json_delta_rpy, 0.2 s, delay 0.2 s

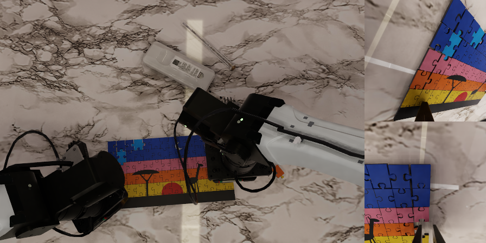R 195 -103 14, -1 0 -100, 10 -100 0, 12. L 144 87 17, 20 -44 -88, 52 -71 47, 0. Camera -2 -4 859, 32 -1 -95, 2 -100 2

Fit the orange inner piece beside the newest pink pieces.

{"right": {"position": {"x": 0.3, "y": 0.3, "z": -0.5}, "rotation": {"roll": 0.1, "pitch": 0.0, "yaw": -0.1}, "grip": 0.05}, "left": {"position": {"x": 0.4, "y": 0.0, "z": 0.0}}}
